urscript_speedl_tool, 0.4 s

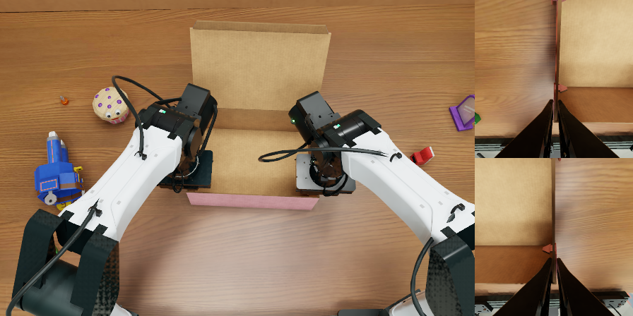R 158 809 243, 1 100 0, 100 -1 -4, 5. L -92 806 252, 0 100 0, 100 0 -5, 5. Camera 902, 0 94 35, 100 0 0

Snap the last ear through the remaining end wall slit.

speedl(in_tool([0.003, 0.000, -0.002, 0.01, 0.00, 0.00]), a=5) # right
rq_move(111) # right
speedl(in_tool([0.000, 0.000, 0.000, 0.00, 0.00, 0.00]), a=5) # left
rq_move(64) # left
